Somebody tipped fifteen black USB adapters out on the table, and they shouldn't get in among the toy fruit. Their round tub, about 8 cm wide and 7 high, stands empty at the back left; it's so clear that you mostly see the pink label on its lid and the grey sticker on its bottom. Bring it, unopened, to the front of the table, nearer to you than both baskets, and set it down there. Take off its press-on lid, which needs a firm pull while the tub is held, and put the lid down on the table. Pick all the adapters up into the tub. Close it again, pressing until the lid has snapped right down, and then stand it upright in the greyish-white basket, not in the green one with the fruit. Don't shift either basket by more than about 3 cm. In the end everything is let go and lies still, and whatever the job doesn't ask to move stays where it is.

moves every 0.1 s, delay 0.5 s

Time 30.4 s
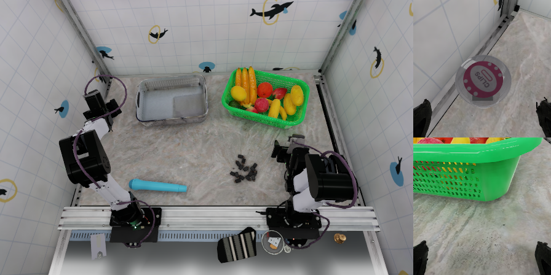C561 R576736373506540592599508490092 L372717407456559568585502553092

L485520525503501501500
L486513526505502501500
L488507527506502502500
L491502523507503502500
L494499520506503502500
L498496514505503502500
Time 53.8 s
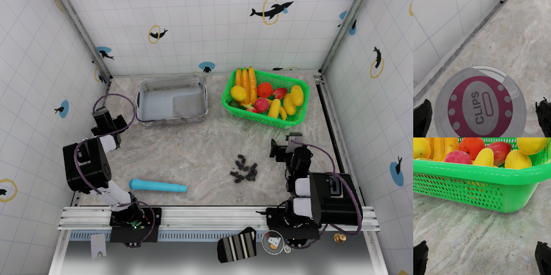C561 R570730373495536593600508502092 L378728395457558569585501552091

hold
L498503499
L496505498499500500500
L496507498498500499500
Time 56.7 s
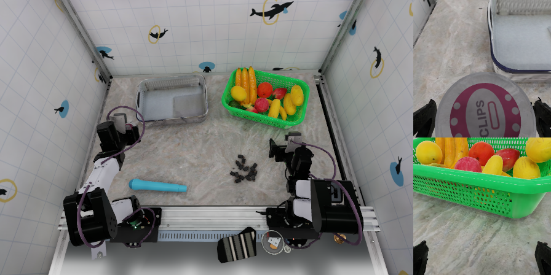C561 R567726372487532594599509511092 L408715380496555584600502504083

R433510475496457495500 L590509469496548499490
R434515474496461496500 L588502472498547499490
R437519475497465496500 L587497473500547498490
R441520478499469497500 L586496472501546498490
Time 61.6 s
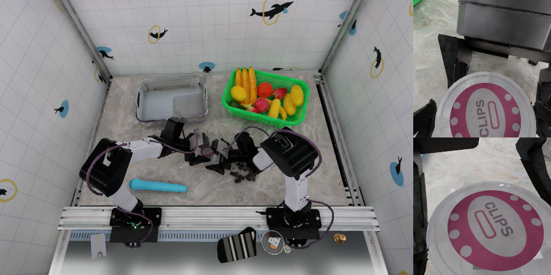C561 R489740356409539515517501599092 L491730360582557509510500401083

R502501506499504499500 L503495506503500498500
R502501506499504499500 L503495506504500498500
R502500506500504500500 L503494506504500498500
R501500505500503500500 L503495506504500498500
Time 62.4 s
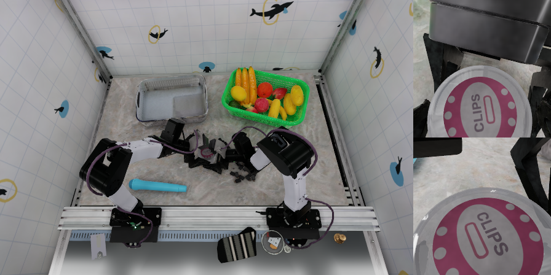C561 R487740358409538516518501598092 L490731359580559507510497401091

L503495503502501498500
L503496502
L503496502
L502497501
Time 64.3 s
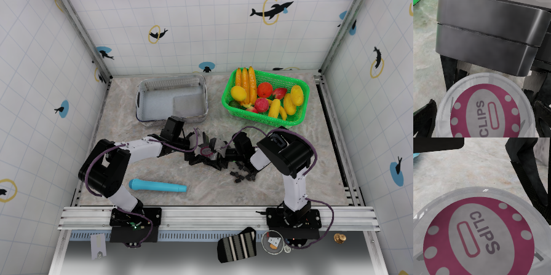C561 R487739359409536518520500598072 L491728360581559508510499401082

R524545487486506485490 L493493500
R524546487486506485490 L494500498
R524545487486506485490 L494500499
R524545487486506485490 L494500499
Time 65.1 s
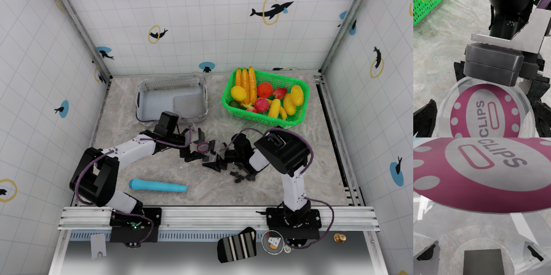C561 R485739357407535516517500599072 L488719360582557508509501400082

R523544488486505486490
R523545487486505485490
R523545487486505485490
R523545487486505485490
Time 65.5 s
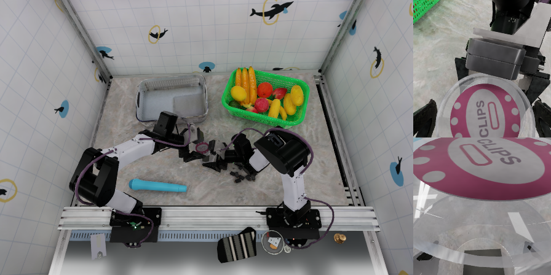C561 R486739357407535516517500599072 L487719360581557508510500401082

R512521493492504491490 L485499500
R500498500498503497490 L470499500
R501499500498503496521 L446502499
R501500500498503496521 L431509494
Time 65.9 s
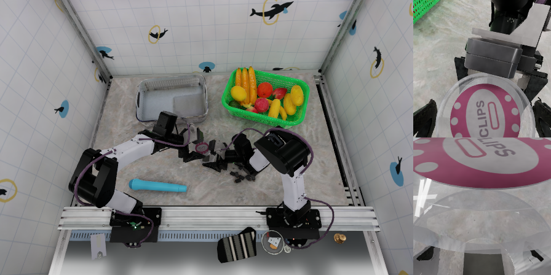C561 R486739357407534516517500599072 L487719359581558508510500400082

R514498497498502497516 L431530487497504501490
R525490494 L439547481496507501490
R542477489497504495500 L457559478495509500490
R553465487495506490500 L469566476494508499490
R550462482490509482490 L484557478495507499490
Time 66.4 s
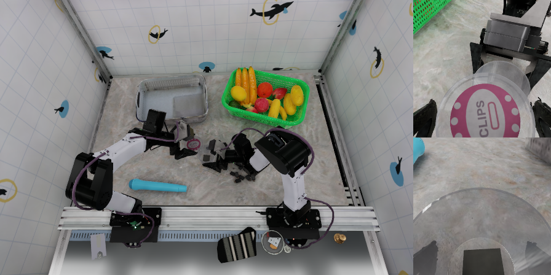C561 R486741358409537518519501598083 L475717363581556513514503401082

R547474475484511475490 L494548483498506498490
R545498469475515467479 L500536489500505498490
R545509469471518463484 L502529492499503498490
R545510467471520462477 L502519493
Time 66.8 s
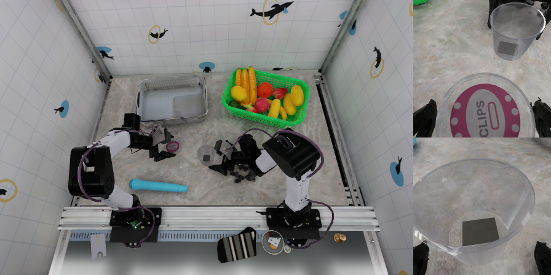C561 R496740357412543522527505596091 L453728364580558515516504401082

R546506464471521462485 L502513492497501498490
R548501465473522463477 L503511490496501498490
R548496466475522463484 L503511489495500498490
R544500469475523463483 L503511488494500498490
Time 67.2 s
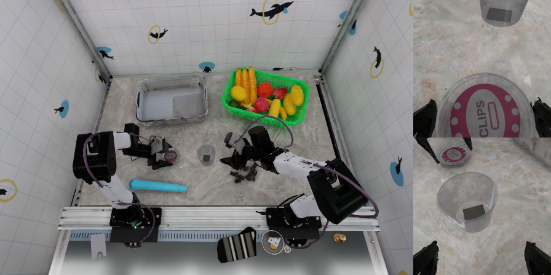C561 R508726355425560529540507591070 L450741361581558510511502401082

R540508471475523463491 L503511487493500498490
R533514475478520467495 L502509489494500499490
R527512479482517473500 L501504494496500499490
R519503485489511482500 L501501497
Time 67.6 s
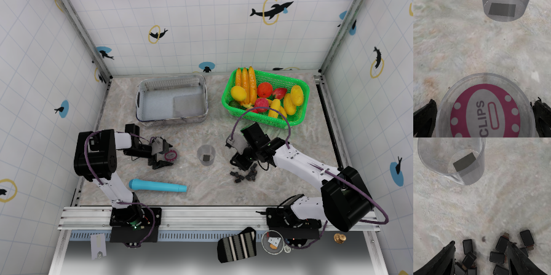C561 R518727348455587522560511579041 L450742362581558511510506401082

R513496490495506489500 L501501498
R509493491498502494500 L500501498
R506492492499501495500 L500501498
R505492493499500496500 L500501498
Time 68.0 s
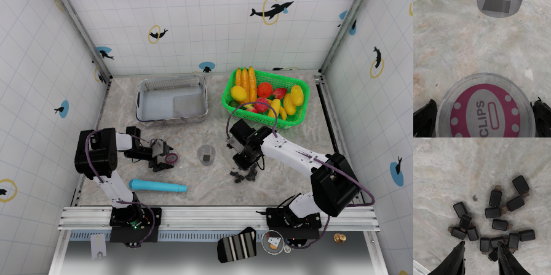C561 R526730343487599506577506563028 L450745360582557509510502401082

R504492493499499496500 L500501498
R504493494 L500501498
R503495496 L500501498
R503497497
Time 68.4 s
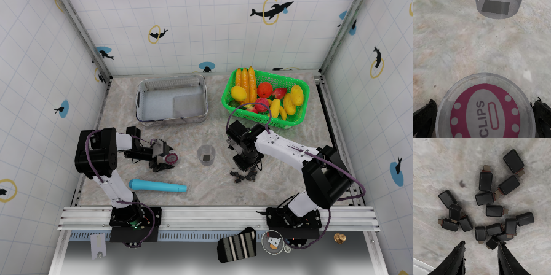C561 R529732342497600501582502557028 L450745360582556509510501400082

R501497499 L500501498
R499497500 L500501498
R499497501
R498498501
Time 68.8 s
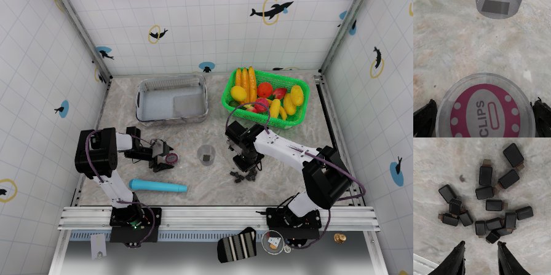C561 R529731340500600500582500557028 L450745360582556509510501400082

hold
hold
hold
hold
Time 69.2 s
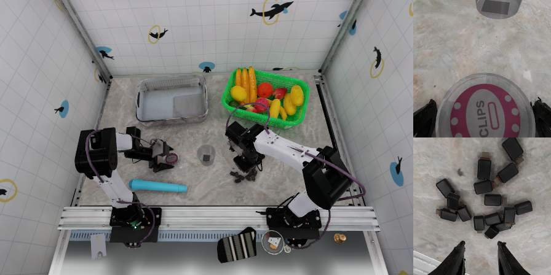C561 R530731340501600499582499558028 L450745360582556509510501400082

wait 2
R494500523503481504500 L499501499499500501514
R489500546507462508500 L499501499499500501510
R485513558509446512500 L499488500500500501508
R484530560509438515500 L499475502
R485537541506451512500 L493466503499493504500
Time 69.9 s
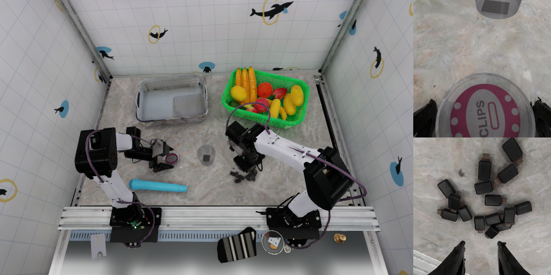C561 R530730340501600499582500558028 L451745360582556509510501400082

R485535527504466509500 L488459509499485507500
R487524515503480507500 L483463513498476512500
R491518507501489506500 L478472512494469515500
R495515502499493504500 L475482509491464516500
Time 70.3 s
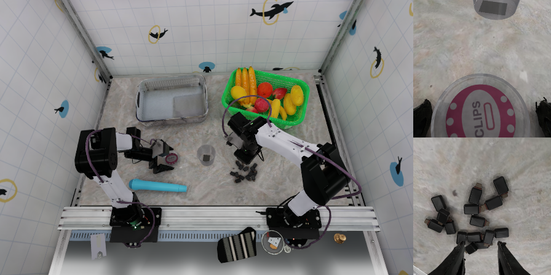C561 R529731353494600505555500583028 L451744358582557506510497401091

R497515499498496503500 L473485511490461517500
R498515498497497503500 L471485513490460517500
R498515498497497503500 L472483514491459518500
R499513498497498502500 L471482513492459518500
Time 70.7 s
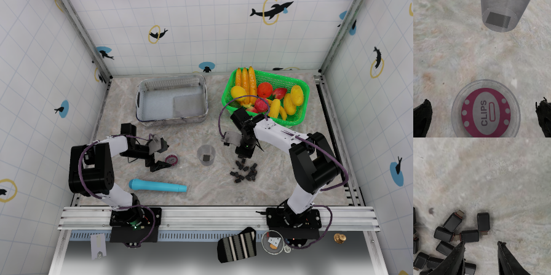C561 R526737359487599507533498594028 L447734358574565518527495404091

R500508500 L470478516494459519500
R500503501 L471474520498463518500
L473472523502468516500
L480475521505478511500
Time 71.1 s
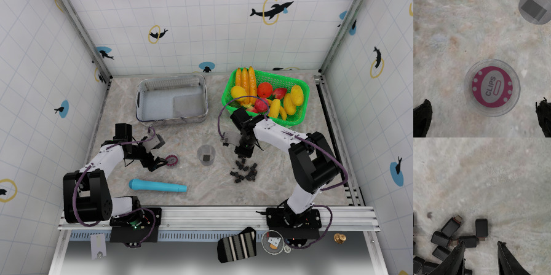C561 R525738359485599506530498595028 L440731357555578529557490418091

R501501499 L487478520508486507500
R501501499 L493479520510493504500
L497478521512496503500
L498477523513498502500
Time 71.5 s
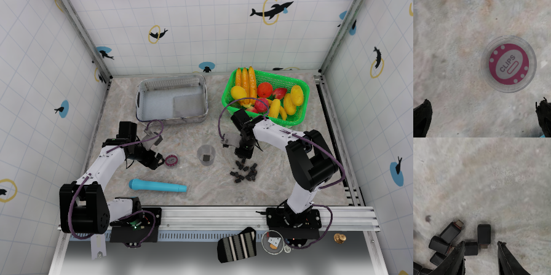C561 R525740359484599504529501596028 L434730355529591529583491444091

L499477524513499502500
L500479522512500501500
L500485517510500501500
L501492511507501500500
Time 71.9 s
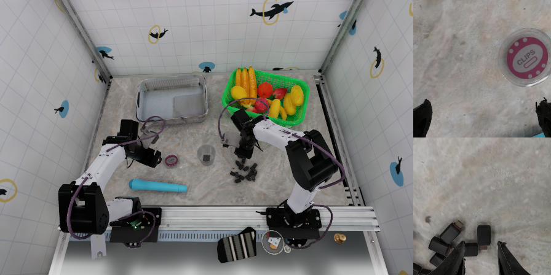C561 R525740359483599504529501596028 L430730354518595527590495458091

L500496507504500500500
L500499504
L500500502
hold
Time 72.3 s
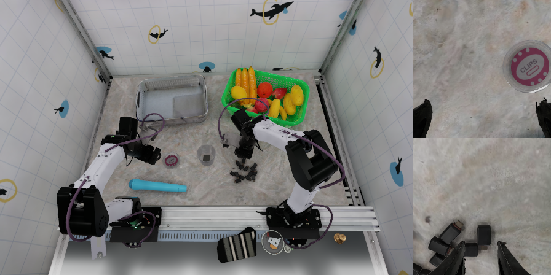C561 R525740359483599504529501596028 L429726358516593533591499458091

hold
hold
hold
R502503502496509490500
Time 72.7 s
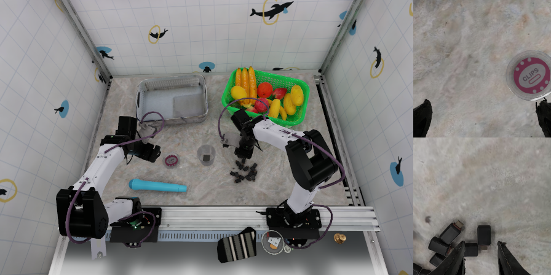C561 R525740359483599504529501596028 L429724360516591538591501458091

R503507503493519481500
R503508504494517482500
R503505500497511488500
R506501495499506493500
R505501496500504495500
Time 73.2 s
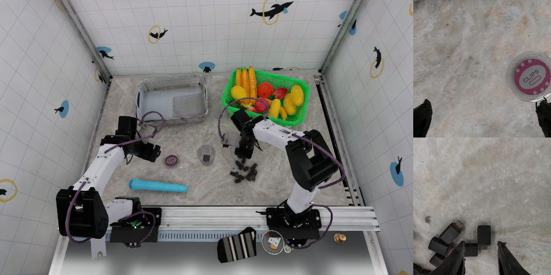C561 R525741359484599504529501596028 L429724360516591538591501458091

R504503496499502495500
R504505495499501496500
R503507495499500496500
R502508496499500497500
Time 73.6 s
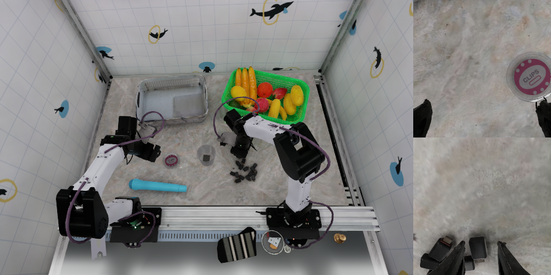C561 R525745361496600500543502590028 L429724360516591538591501458091

R502507497
R501505498
R500502499
hold
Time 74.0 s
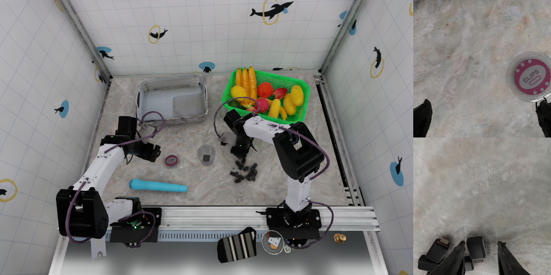C561 R525746361497600499544502590028 L429724360516591538591501458091

hold
R500501499501500498478
R500501499501500498478
R500501499501499499491
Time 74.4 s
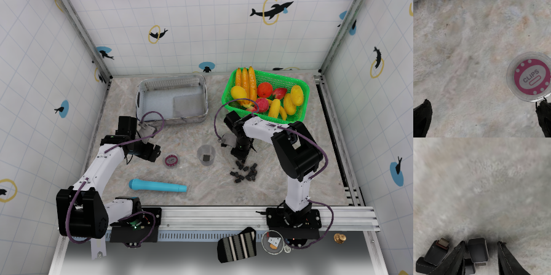C561 R526747360498600498544503590028 L429724360516591538591501458091

R500501499500500499492
R500500499500500500492
R500500499500500500492
R500480499
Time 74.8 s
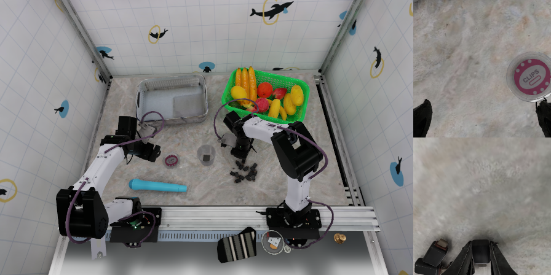C561 R526748360499600499545502589015 L429724360516591538591501458091

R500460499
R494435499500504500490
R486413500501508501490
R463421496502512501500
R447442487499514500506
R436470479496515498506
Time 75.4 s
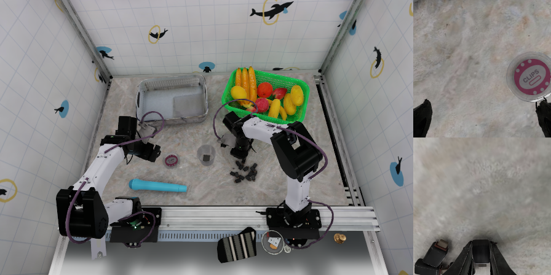C561 R526747360500600499545501589014 L429724360516591538591501458091

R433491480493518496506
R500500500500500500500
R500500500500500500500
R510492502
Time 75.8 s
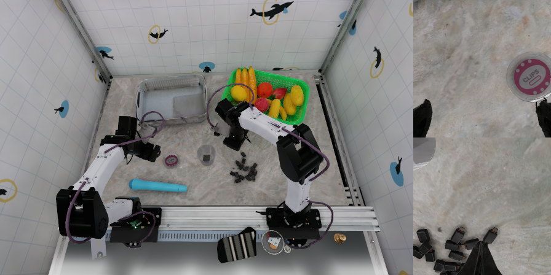C561 R516728364497600504550498587000 L429724360516591538591501458091

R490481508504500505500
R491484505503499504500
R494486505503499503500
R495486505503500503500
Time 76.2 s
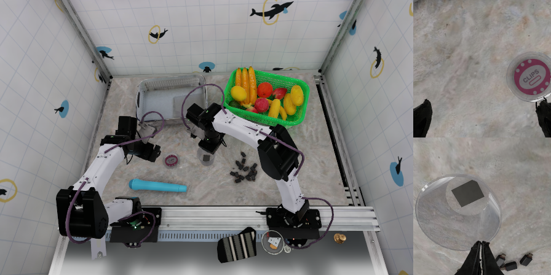C561 R499728358499600501554500584002 L429724360516591538591501458091

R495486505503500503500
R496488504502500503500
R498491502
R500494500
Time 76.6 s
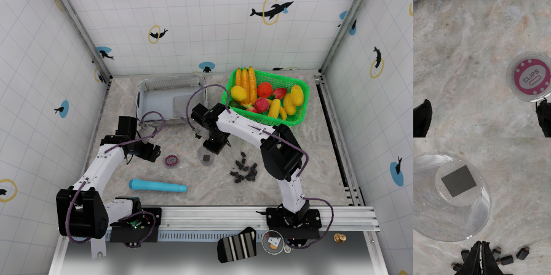C561 R500728359500600501554499584002 L429724360516591538591501458091

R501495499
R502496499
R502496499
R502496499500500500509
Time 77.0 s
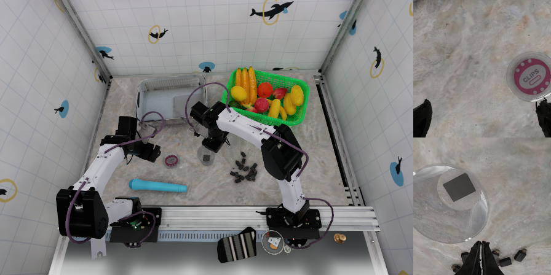C561 R499726360497600503554499584002 L429724360516591538591501458091

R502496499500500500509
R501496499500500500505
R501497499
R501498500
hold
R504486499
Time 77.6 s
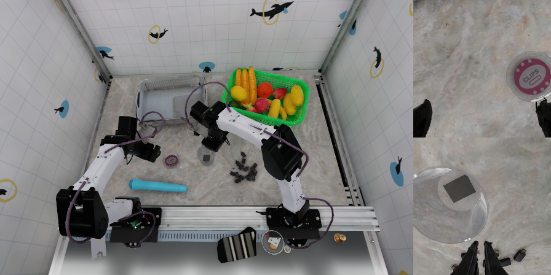C561 R499725361497600503554499584008 L429724360516591538591501458091

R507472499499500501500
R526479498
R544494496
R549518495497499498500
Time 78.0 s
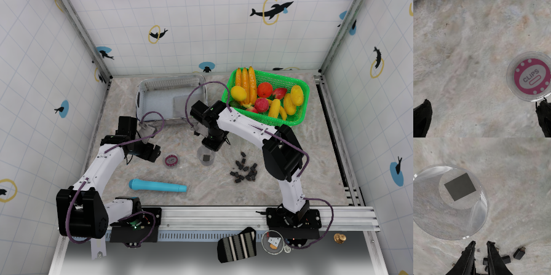C561 R499724360497600503554499584011 L429724360516591538591501458091

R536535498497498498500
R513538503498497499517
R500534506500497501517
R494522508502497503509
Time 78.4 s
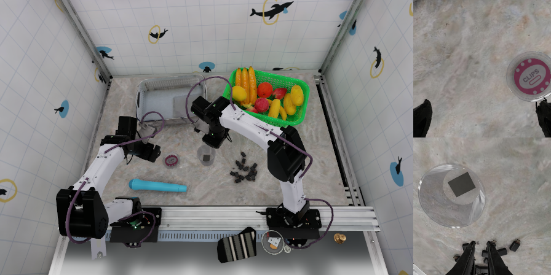C561 R504716360495600505555498584011 L429724360516591538591501458091

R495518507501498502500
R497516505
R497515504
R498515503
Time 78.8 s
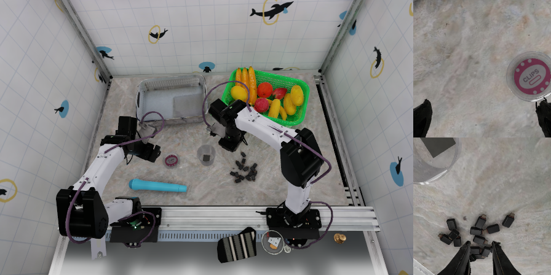C561 R515722357500600501556499583023 L429724360516591538591501458091

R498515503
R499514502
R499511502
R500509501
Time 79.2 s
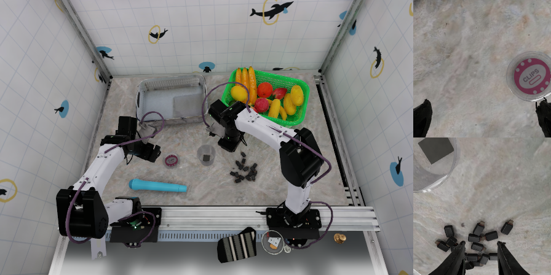C561 R514723359498600503555499584027 L429724360516591538591501458091

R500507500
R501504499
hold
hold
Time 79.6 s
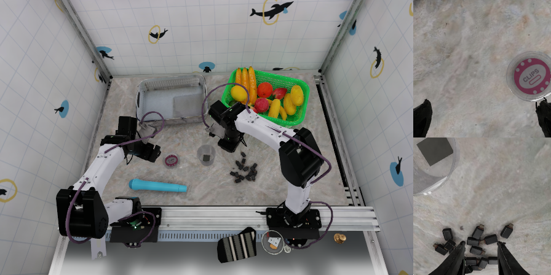C561 R514725359497600504554498584027 L429724360516591538591501458091

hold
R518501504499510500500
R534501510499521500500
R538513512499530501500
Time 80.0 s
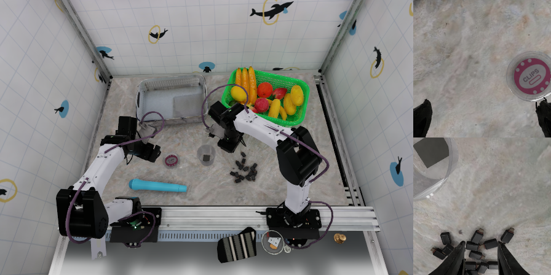C561 R513727360497600503554499584027 L429724360516591538591501458091

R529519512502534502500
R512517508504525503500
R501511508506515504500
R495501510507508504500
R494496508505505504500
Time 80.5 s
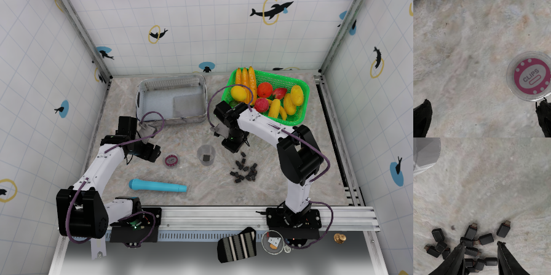C561 R523732362500600498566501575027 L429724360516591538591501458091

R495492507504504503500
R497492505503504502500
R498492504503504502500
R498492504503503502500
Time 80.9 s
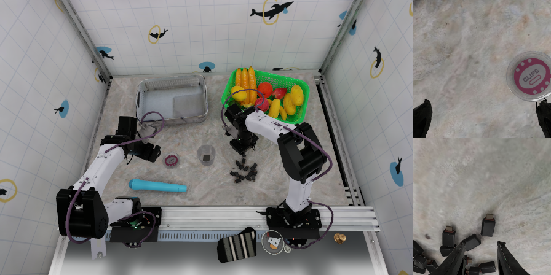C561 R527739362500600498578501562027 L429724360516591538591501458091

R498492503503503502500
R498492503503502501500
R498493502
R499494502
